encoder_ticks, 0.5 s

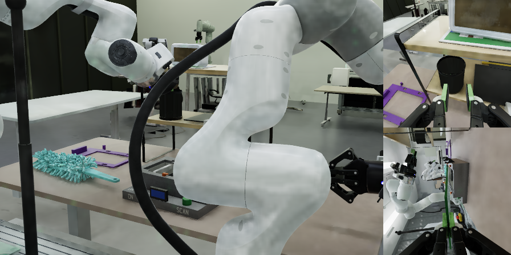R joints 13 27 -58 -130 58 57 -74, 354 -445 128, -2 100 -10, 1 -10 -100, 5. L joints 21 -26 -62 -132 67 143 -109, 510 81 283, 90 22 -36, 25 -97 4, 34. Camera -639 -652 458, 85 47 -22, 49 -87 0
2198,2351,1389,565,2704,2693,1205,5,2291,1754,1341,541,2809,3679,812,34

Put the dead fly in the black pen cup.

2198,2351,1389,565,2704,2693,1205,0,2338,1917,1175,671,2627,3462,807,34
